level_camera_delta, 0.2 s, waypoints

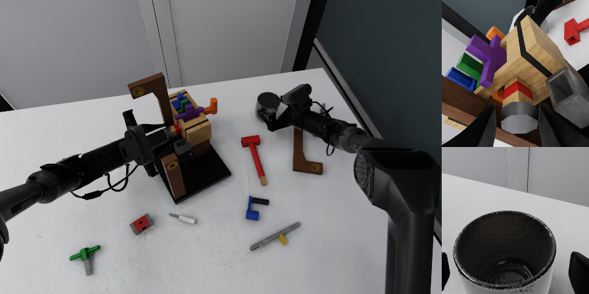R 156 587 569, -59 34 73, 78 0 63, 89. L -136 526 417, 72 25 65, 32 71 -63, 35. Camera 646, 0 81 58, 100 0 0

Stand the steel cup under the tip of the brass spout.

R493503507499500499501 L500500500500500500499
